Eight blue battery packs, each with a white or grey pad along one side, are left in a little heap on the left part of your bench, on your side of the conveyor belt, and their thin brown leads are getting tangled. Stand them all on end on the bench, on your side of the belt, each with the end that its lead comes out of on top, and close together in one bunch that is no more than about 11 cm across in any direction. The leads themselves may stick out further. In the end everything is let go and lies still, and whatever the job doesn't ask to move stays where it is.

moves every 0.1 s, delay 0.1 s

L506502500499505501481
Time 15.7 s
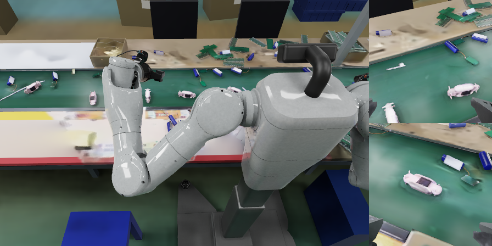C550 R672681452471557577593498536079e652668340 L466648449526556578594505465079e464642328

L511505500498509502481
L516509500496514503489
L521511499495517503500
L521513499494518504500
L522513498493518505500e482472514
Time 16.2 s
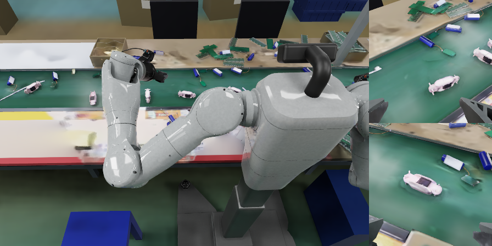C550 R672681452471557577593498536079e652668340 L474651449541561568583507444060e459636331

L522513497492517506500e483471517
L522513496492517506500
L521512493491516507500
L520513491490515507500
L516512486490515508500
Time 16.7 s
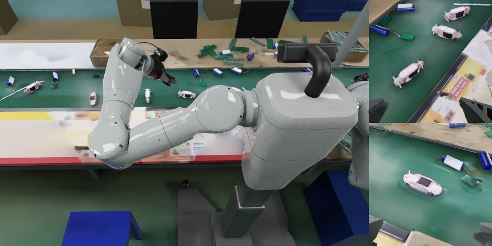C550 R672681452471557577593498536079e652668340 L486657447551574543561505421060e452623341

L511513482490515509500
L505509485490513509500
L500506488489512510500
L498504492489511511500
L497503495488511511500
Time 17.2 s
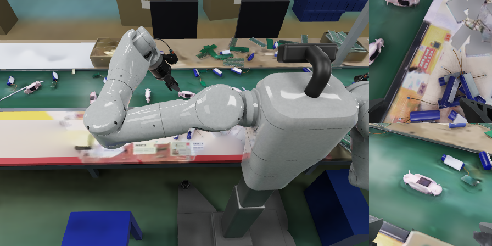C550 R672681452471557577593498536079e652668340 L490662439544588515539496408060e448613352

L497502496488509512500
L497502496488508513500
L497503495487507514500
L494501496488505515500
L494501496489504515500e515454529
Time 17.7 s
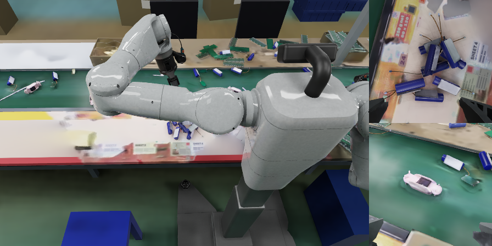C550 R672681452471557577593498536079e652668340 L489663436523597489526483405060e449598368

L495502495489503514500e518458529
L494502496494501509500
L495503497498500504500
L496503497e504489499
L497502496e505486498
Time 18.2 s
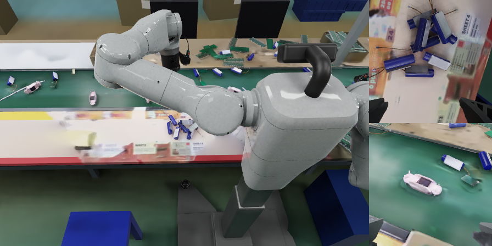C550 R672681452471557577593498536079e652668340 L487664434507597477526475407060e455584378

L495501496
L497502496
L497502496
L497502496e505487498
L498502496e507483499
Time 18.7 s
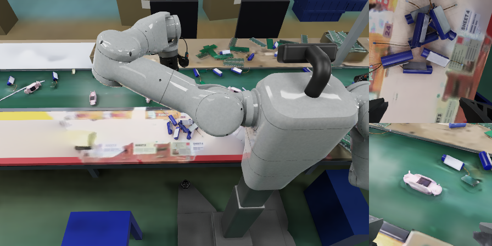C550 R672681452471557577593498536079e652668340 L485665432507597477526476407060e455581376

L494501496
L496502496
L497502497e505490499
L499502498e505489500
L498500498
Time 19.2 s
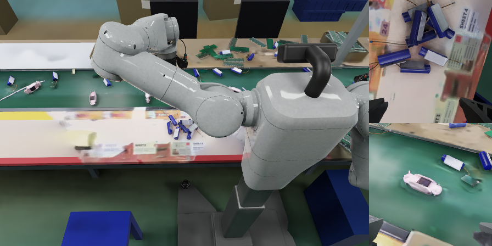C550 R672681452471557577593498536079e652668340 L484666431507597477526476407060e457576375

hold
hold
hold
hold
L503505500500502502474
L506509500500504505474
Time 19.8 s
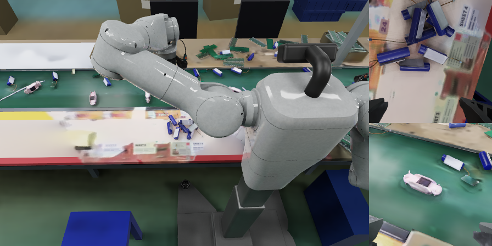C550 R672681452471557577593498536079e652668340 L484666431506597477526476406054e459575376

L511515499500507508486
L514520499500508510500e518487526
L518525498499509511500e521490532
L519528497499509511500
L516521497499506506500
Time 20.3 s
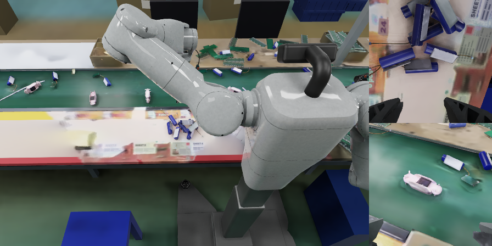C550 R672681452471557577593498536079e652668340 L490675431487597478518481404035e465571387

L516521497499506506500
L518525500500508509500
L515519497498506506500e522500527
L513515497499506506500e525499525
L510517501501508510500
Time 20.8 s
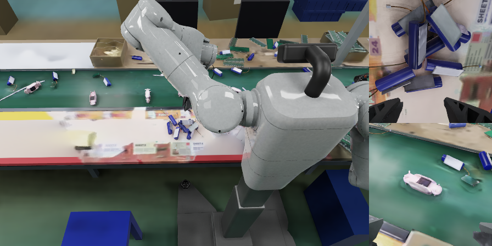C550 R672681452471557577593498536079e652668340 L498686431473594480510482402035e475572401

L511516498499507508500
L510512497499504504500
L506507500e517497510
L504505500e517493507
L500503502
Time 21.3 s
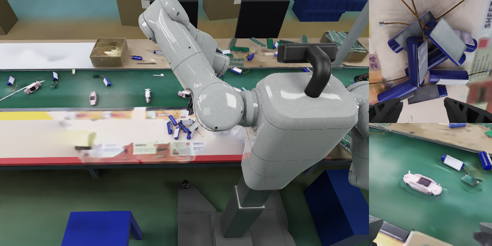C550 R672681452471557577593498536079e652668340 L502692430463591482504483402035e484573410

L501504502
L503504501
L503504501e515494505
L503504501e519492506
L500503503
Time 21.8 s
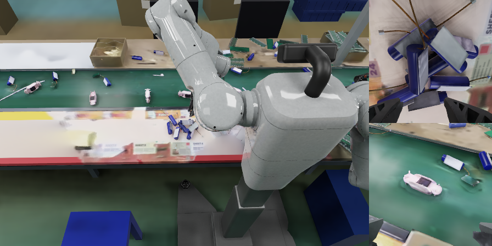C550 R672681452471557577593498536079e652668340 L504694430463591482504482402035e489572412

L501504502
L502505501
L503504500e515496505
L503504501e519494505
L499503502
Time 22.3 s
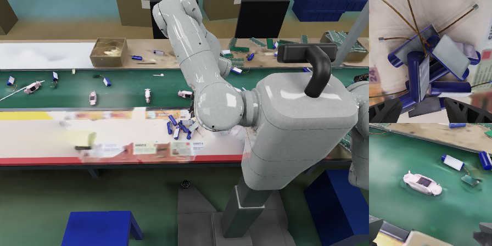C550 R672681452471557577593498536079e652668340 L505696430463591482504482402035e494571414

L500504502
L501505500
L501506500e514498504
L501505501e517497504
L498504502
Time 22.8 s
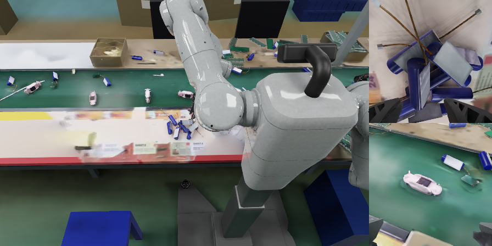C550 R672681452471557577593498536079e652668340 L505698430463591482504482402035e498571415

L499504502
L500505500
L500504500e508500502
Le508498502
L499500502
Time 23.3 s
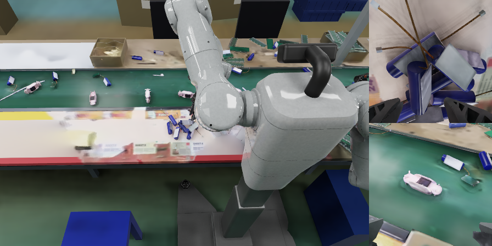C550 R672681452471557577593498536079e652668340 L505700430462591482504483402035e501571416

L500499502
L500499502
hold
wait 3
L497508499500500501500
L493517498500500502500
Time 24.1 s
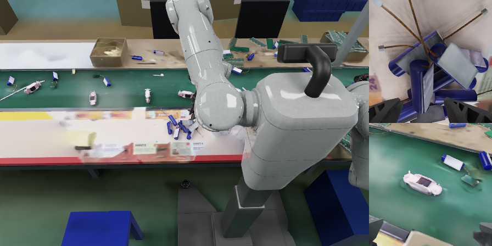C550 R672681452471557577593498536079e652668340 L505700430462591483504483402035e502571417

L493518495
L494515495e507509507
L495512497e508507506
L494511497
L496508497
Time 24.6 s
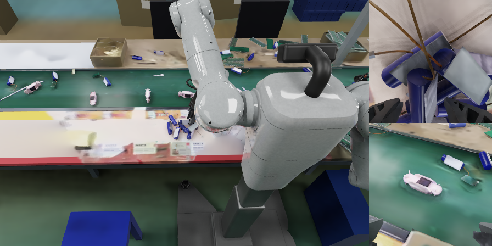C550 R672681452471557577593498536079e652668340 L502707429461590483504483401035e504575420

L498505497
L499503499499500500466
L500502500499500500466e505501501
L500501500500500500479
L500501499500500500479
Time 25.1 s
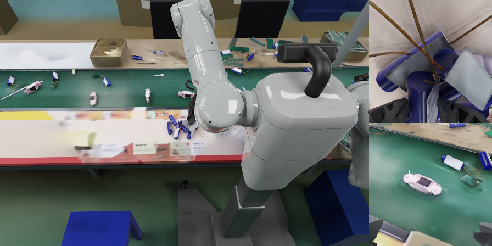C550 R672681452471557577593498536079e652668340 L501709429461590482505482402023e504577420

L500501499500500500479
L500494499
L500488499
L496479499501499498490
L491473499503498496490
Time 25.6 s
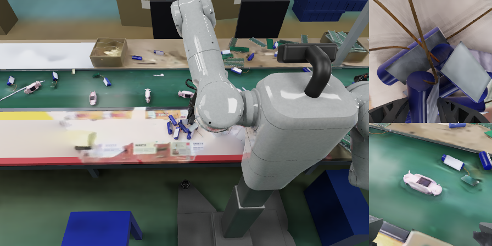C550 R672681452471557577593498536079e652668340 L501706429461590482505483402023e503574418

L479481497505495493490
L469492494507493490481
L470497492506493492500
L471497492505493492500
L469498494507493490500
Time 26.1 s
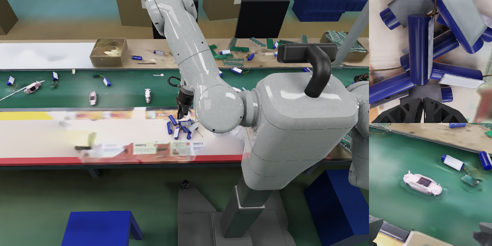C550 R672681452471557577593498536079e652668340 L490700427476596489511491401000e489565407

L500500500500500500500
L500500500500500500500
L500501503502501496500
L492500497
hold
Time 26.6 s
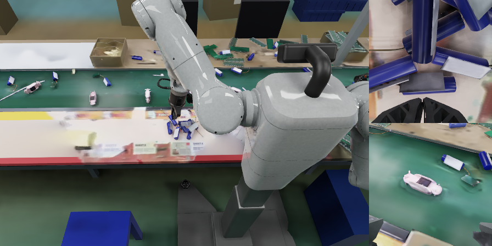C550 R672681452471557577593498536079e652668340 L485700427482598492514494401000e483565402

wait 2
L509505501496502503530
L518511502493504507530
L524515503491505508521
L525516502491505507500
L520513502495503504500
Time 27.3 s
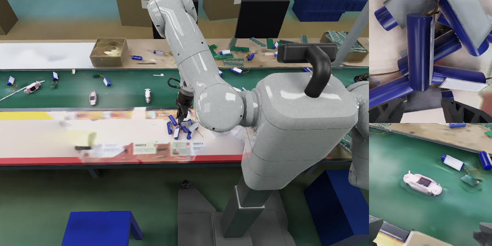C550 R672681452471557577593498536079e652668340 L491704428473595483510486402030e491569410

L515509500
L511507499
L511507500
L510506500e499508504
L509505500e498507503
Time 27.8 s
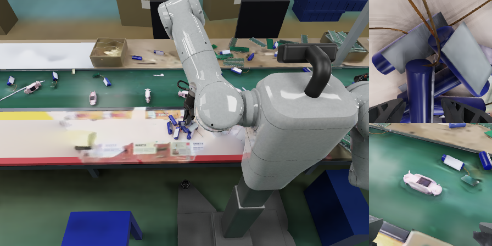C550 R672681452471557577593498536079e652668340 L498708428470594481509483402030e496574416

L506504500
L504503500
L502502500500500500470
L501501500500500500470
L500501500500500500481
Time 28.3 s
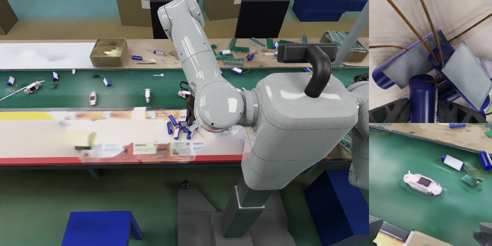C550 R672681452471557577593498536079e652668340 L501709428470594481509483402021e496576417

L500501500500500500481
L500500500500500500481
L500494500
L500488500
L497479499501499498490
L492473498503498496490
L479481497506495493490
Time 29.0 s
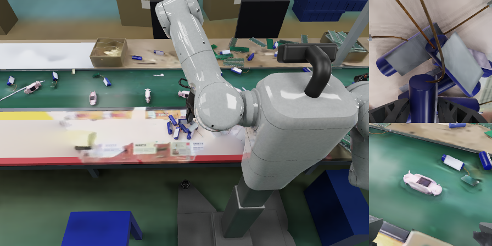C550 R672681452471557577593498536079e652668340 L500703428472594482509484402021e493572413

L469491494507493490490
L472496493505493492490
L472496494506493492490e464497464
L468497494508493489490e461499457
L472498493506493490490
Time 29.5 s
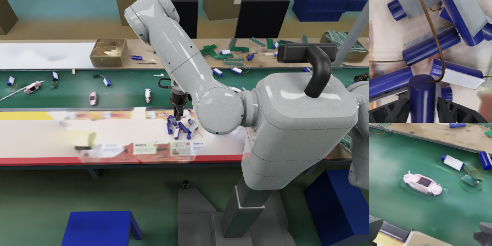C550 R672681452471557577593498536079e652668340 L486699426490599492517494402021e476566397

L471498494506493492490
L467497495507493490490
L470498495506493491490
L469498495506492492490e483505468
L466498495507492490490e484507468
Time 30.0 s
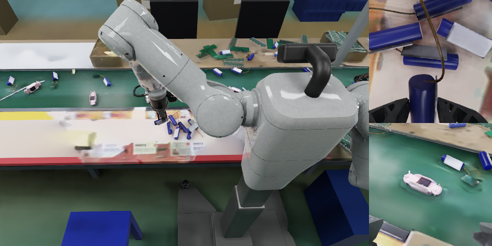C550 R672681452471557577593498536079e652668340 L472699424508600503527501404021e465566380

L469498495507493491490
L468498495507493492490
L467498495508492489490
L471499495505493492490
L474499496506493492490
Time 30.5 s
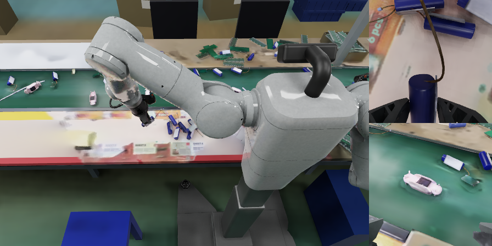C550 R672681452471557577593498536079e652668340 L457698422525595518540507408021e459571368

L476498497509492487490
L477500495509490487490
L483500497510490487490
L490499498510490486490
L492501497509490486490
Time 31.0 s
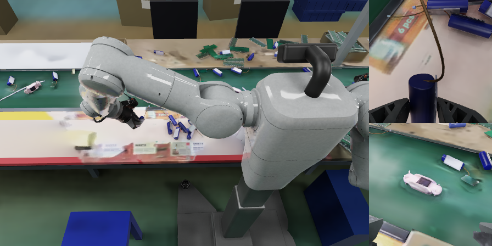C550 R672681452471557577593498536079e652668340 L448697421542582538555510417021e454579362

L494501498509491486490
L494501498509491487490
L494501499510491487490
L495502499510491486490
L495504499509491486490
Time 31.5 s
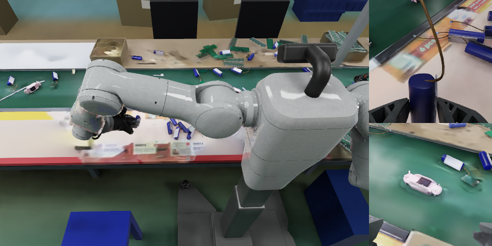C550 R672681452471557577593498536079e652668340 L445696422552560560571507430021e450592359

L495504499509491487490
L497504500509492487490
L499505500509492487490
L499506501507494491490
L501507500503497495490
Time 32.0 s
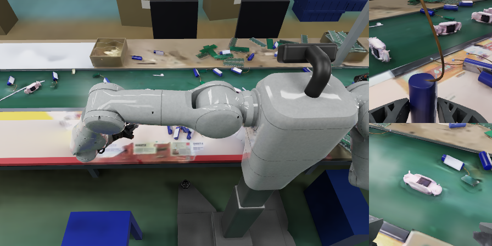C550 R672681452471557577593498536079e652668340 L444698422553535577582499443021e448606357

L500504502
L501504502
L501504502
L502504502
L502503503
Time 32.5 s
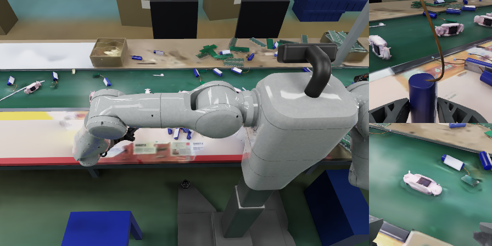C550 R672681452471557577593498536079e652668340 L444700422553533578583497445021e448611356

L502503503
L501504504
L501504503
L501502503
L501500502
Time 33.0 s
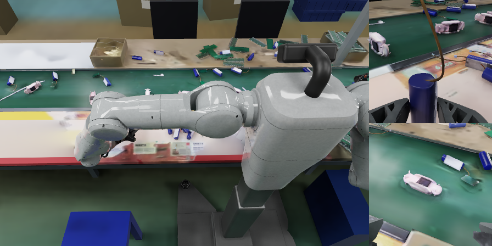C550 R672681452471557577593498536079e652668340 L444702423553533578583497445021e448613357

L501499502
hold
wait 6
L500504501
L500508502
L499509501
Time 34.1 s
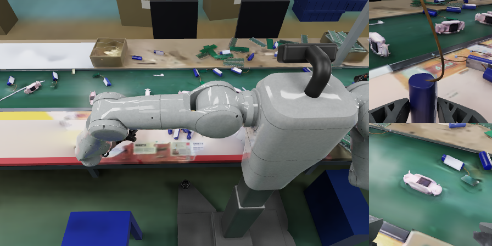C550 R672681452471557577593498536079e652668340 L445703424553532578583497445021e448614357

L498507501
L499504500
L500502500
L500502499500501500514
L500501500500500500507
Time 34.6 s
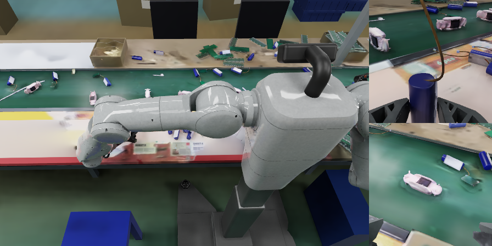C550 R672681452471557577593498536079e652668340 L444706424553532578583497445022e448617357

hold
hold
hold
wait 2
L499496497
L498492496
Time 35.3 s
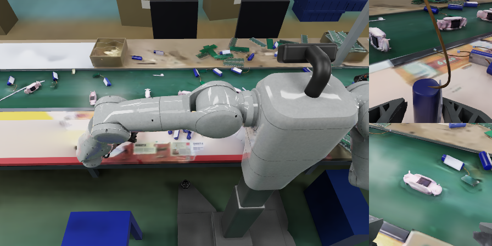C550 R672681452471557577593498536079e652668340 L444705424553532579583498445028e448616357

L496486493
L495482491498499500500
L499476492492495501500
L503472495487492501500
L519472504485491500504
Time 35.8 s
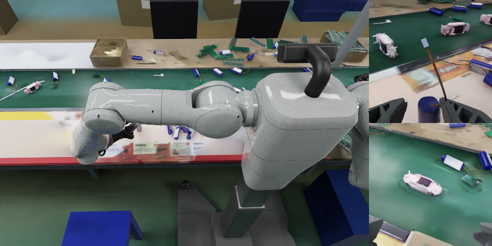C550 R672681452471557577593498536079e652668340 L442696422548539579586495450028e449602357

L531476512484490500500
L538480516485490499500
L536485516485490499500
L525492509491495499500
L524500510491495500500
